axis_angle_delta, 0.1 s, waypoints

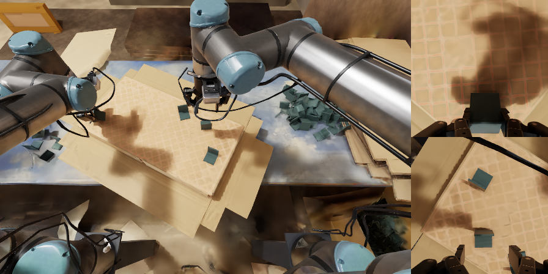R 447 -10 252, 0 1 -100, -8 100 1, 62. L 488 426 157, 1 0 -100, -98 -21 -1, 42. Camera 69 -3 758, 47 0 -88, 0 -100 1

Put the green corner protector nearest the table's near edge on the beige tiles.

right position: 0.0 0.0 0.0; rotation: -0.53 0.85 0.06 0.3; gripper: 6.2
left position: -0.2 0.2 -1.1; rotation: 0.10 0.96 0.26 0.3; gripper: 6.2
